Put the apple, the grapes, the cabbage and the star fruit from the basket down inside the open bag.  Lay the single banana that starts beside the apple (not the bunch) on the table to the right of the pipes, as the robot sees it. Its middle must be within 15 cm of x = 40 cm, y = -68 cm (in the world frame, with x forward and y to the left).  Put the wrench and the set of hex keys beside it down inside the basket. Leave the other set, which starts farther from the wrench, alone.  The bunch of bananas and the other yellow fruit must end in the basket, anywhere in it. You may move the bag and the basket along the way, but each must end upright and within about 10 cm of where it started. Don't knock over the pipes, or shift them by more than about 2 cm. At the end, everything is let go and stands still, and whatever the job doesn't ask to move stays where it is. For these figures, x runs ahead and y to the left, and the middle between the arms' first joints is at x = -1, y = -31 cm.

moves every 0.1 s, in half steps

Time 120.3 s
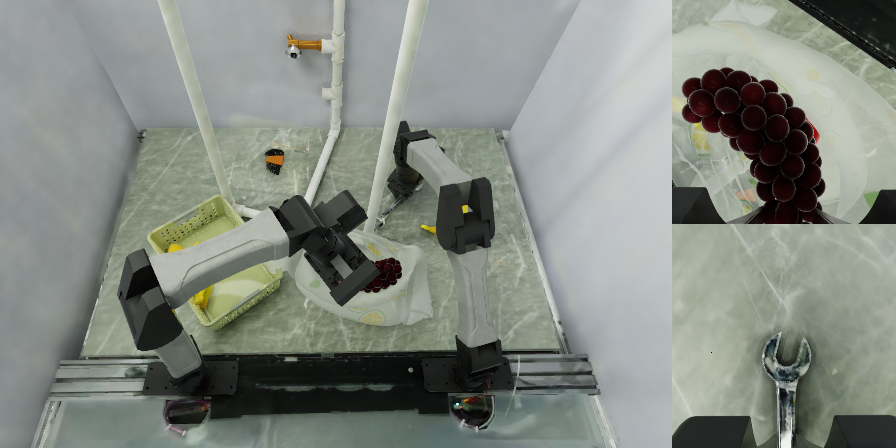C559 R553738414524594524575498434014 L507696349537593509426535443039

R501504498 L515552523
R501504498 L515544520503502497490
R500504497 L518538519
R501504498 L515536517
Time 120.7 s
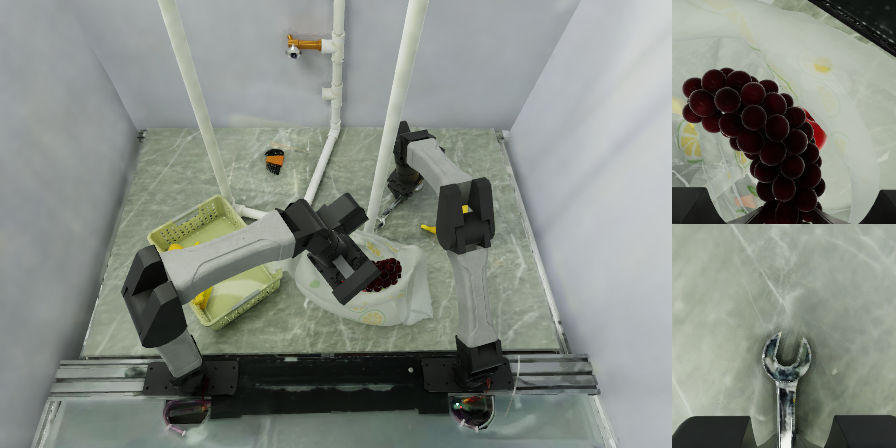C559 R553738414524594524575498434014 L508701351537592510426536443039

R501504498 L509540515
R500504497 L506540512
R501504498 L504538511
R500504497 L504536508500500500490
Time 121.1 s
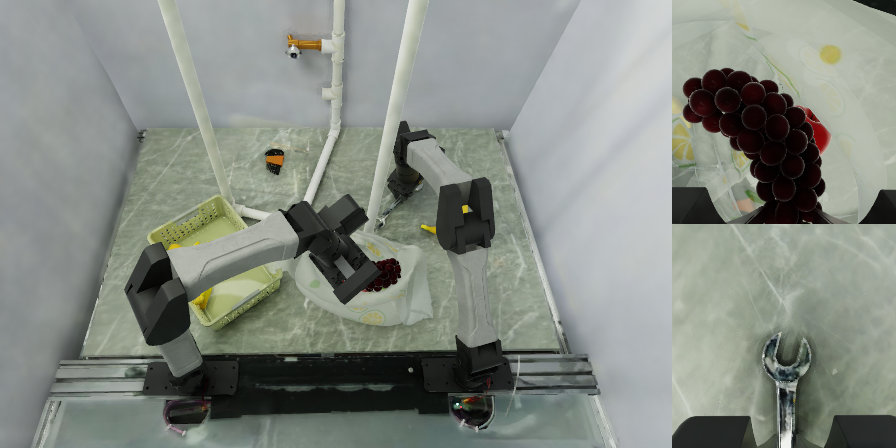C559 R553738414524594524575498434014 L509704353537592510426536443039

R500504497 L502534507
R501504498 L501534506499500502490
R501504498 L498538506497500503490
R500504497 L496536505
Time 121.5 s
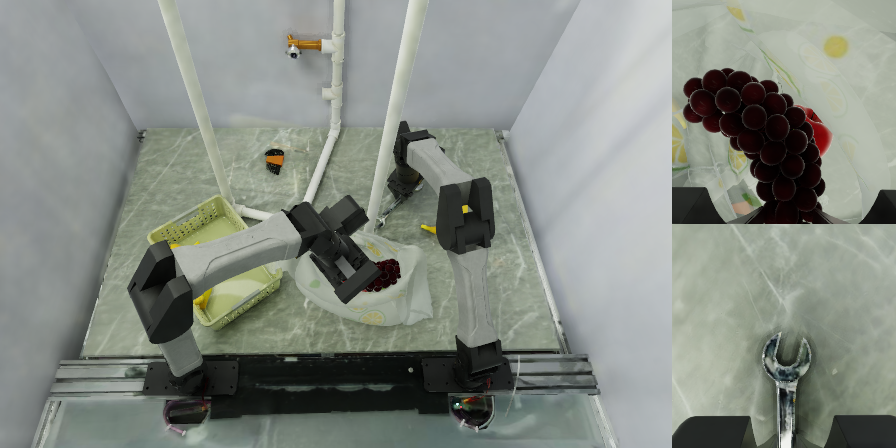C559 R553738414524594524575498434014 L509707354537593509426535443039

R500504497 L497532503
R501504498 L497524500
R501504498 L499520502
R500504497 L499520502
R500504497 L499520502
R500504500 L499522502
R501504498 L499520502
R500504497 L499520502
R500504497 L499520502
R501504498 L499520502
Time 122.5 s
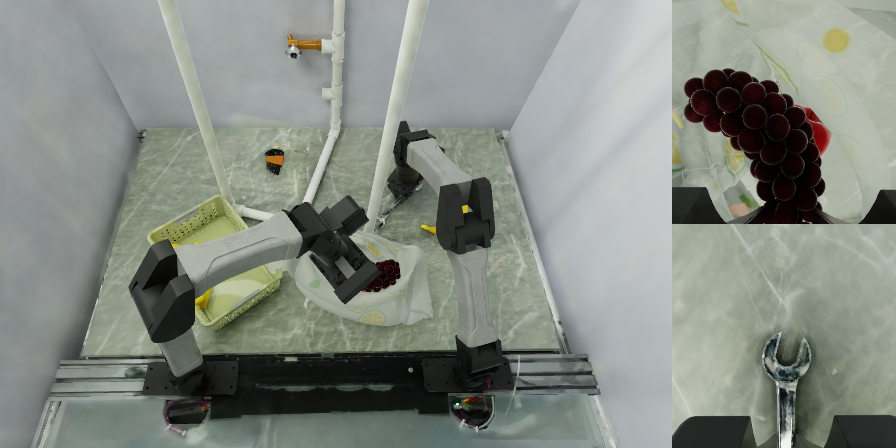C559 R553738414524594524575498434014 L509707354537593509426535443039

R501504498 L499520502
R501504498 L497518500
R500504497 L500512500
R501504498 L500506500
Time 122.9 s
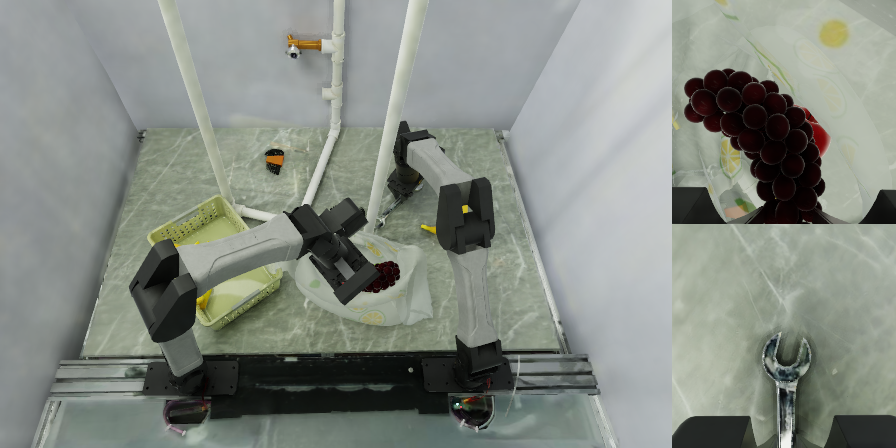C559 R553738414524594524575498434014 L509710354536593509426535443039

R500504497 L500504500
R500504497 L498504499
R501504498 L498504499
R501504498 L498504499
R500504497 L498504499
R501504498 L498504499
R501504498 L498504499
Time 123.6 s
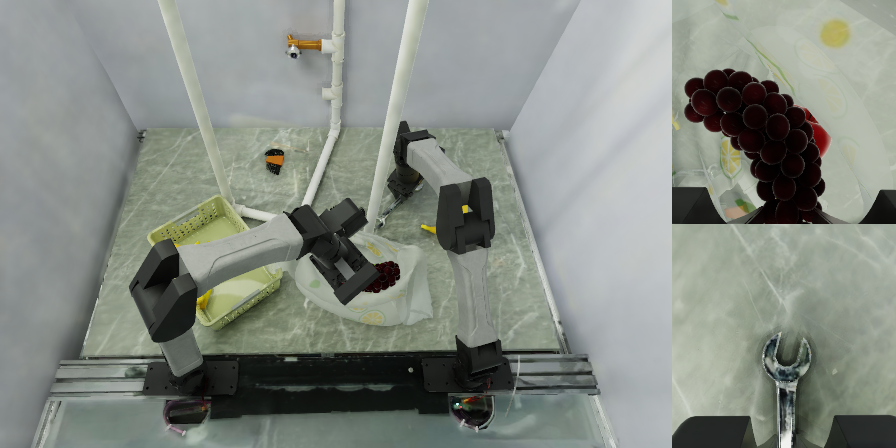C559 R553738414524594524575498434014 L509710354537593509426535443039

R501506498
R500504497
R501504498
R501504498
R505492494497500500490 L498502499499500502523
R508478491 L498502499499500502523
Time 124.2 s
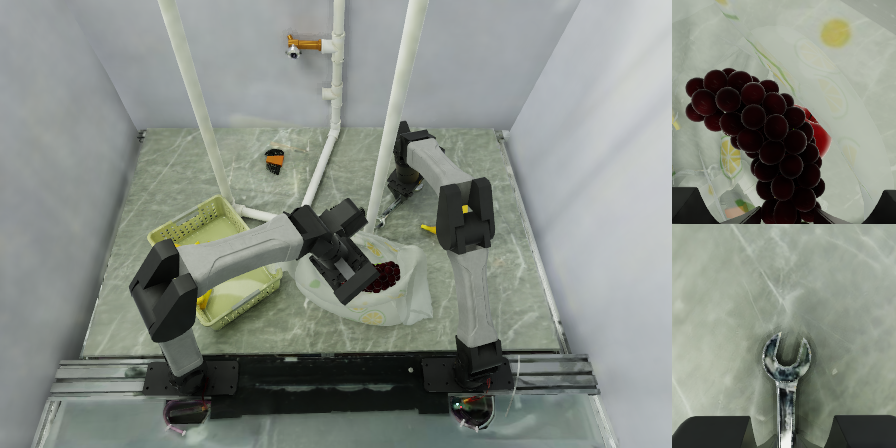C559 R553738414524594524575498434014 L509710354537593509426535443054

R517454483496498499490 L498502499499498502517
R526432477493496499490 L497502497
R533406472494494501490 L497502497
R540378473497494503490
